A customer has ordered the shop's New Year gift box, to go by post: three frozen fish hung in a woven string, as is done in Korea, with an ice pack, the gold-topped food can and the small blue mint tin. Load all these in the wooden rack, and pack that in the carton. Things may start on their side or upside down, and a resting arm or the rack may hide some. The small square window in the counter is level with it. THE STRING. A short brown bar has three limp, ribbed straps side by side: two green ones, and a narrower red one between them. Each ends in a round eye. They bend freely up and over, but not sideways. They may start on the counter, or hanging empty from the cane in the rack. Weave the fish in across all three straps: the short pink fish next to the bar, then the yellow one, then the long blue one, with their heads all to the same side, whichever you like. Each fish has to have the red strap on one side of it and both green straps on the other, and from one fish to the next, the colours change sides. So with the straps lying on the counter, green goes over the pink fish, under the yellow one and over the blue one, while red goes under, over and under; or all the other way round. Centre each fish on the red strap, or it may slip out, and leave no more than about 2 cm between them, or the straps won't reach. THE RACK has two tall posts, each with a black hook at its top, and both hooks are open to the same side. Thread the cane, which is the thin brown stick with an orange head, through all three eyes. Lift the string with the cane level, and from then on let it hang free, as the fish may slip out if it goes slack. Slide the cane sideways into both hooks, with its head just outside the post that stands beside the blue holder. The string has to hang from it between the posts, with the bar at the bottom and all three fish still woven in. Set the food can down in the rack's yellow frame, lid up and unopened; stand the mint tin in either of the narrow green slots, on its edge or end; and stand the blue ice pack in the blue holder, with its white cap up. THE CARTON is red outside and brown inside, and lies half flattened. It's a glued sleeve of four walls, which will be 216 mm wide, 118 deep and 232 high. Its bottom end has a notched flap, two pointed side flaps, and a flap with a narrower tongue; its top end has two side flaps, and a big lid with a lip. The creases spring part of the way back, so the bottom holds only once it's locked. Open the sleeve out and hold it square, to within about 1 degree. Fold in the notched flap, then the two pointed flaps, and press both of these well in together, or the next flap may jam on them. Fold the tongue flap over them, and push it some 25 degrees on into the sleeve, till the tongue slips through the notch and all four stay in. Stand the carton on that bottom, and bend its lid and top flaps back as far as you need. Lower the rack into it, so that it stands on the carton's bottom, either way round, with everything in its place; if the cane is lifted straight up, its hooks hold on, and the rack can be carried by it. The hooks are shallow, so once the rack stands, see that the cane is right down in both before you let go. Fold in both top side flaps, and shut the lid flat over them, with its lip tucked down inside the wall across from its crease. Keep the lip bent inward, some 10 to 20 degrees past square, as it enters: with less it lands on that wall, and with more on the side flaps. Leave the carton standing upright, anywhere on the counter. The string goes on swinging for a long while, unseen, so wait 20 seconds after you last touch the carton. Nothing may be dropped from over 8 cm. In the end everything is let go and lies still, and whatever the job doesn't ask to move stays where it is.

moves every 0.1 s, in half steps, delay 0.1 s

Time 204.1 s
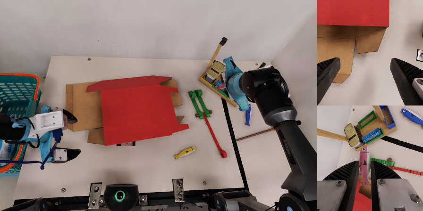C561 R569633349512584553538546420020 L446655308558580518525505403092

R482624428491512511490
R488602430490510510490
R493570445492508506490
R497548456493506502490
R499524476
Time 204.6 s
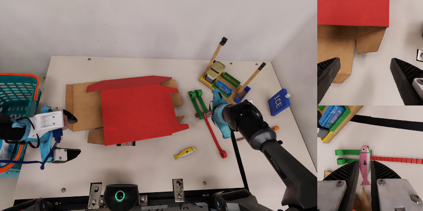C561 R566656335510589545528540413020 L446655308558580518525505403092

R500510490
R503504497
hold
R503502497
R503502497
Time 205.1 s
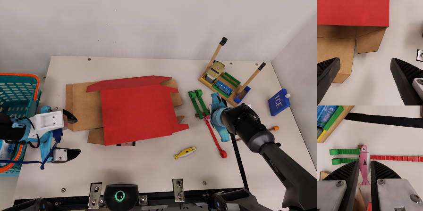C561 R566658333510589544526540412020 L446655308558580518525505403092

R503502497
R503504497
R503502497
R503502497
R501502496
R501502496
R503504497
R503504497
R503504497
R499510507503496500490
R496516517508494499490
R496534517508494499490
R499552514
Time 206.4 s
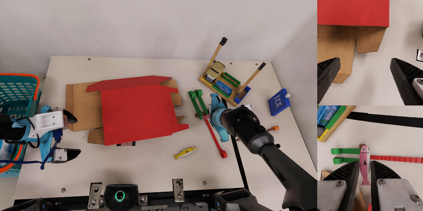C561 R565659335509588547529543414020 L446655308558580518525505403092

R501558506497498500490
R503554503494500501490
R507542498493502499490
R509536495493506499490
R509526495493504499490
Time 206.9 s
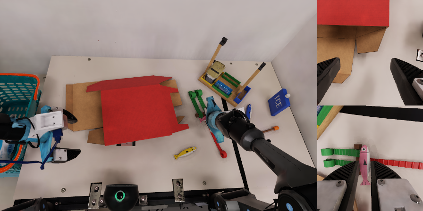C561 R565668336509588547529542414020 L446655308558580518525505403092

R507518495
R507512495
R504508495
R504508495
R504508495
R503508497
R503508497
R504508495
R503508497
R503508497
R503508497
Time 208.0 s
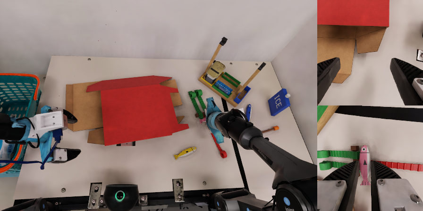C561 R566669336510589545528541413020 L446655308558580518525505403092

R503508497
R503508497497502500514
R503506497498502499511
R501504496500500500508
R501504496
R500504497
R501504498
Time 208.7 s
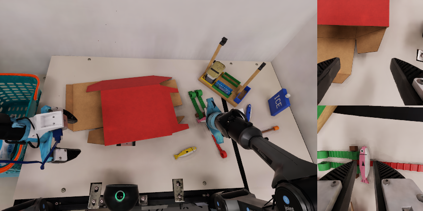C561 R566670336510589545528541413030 L446655308558580518525505403092

R503504497
R503504497
R503504497
R501504496
R501504496
R501504496
R501504496
R501504496
R503504497
R503502497
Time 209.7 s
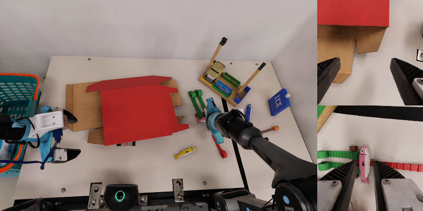C561 R566670336510589545528541413030 L446655308558580518525505403092

hold
R504492483493504499500
R507484467487508500500
R500454459489506501500
R492426462496504505500
R487428471503478500500
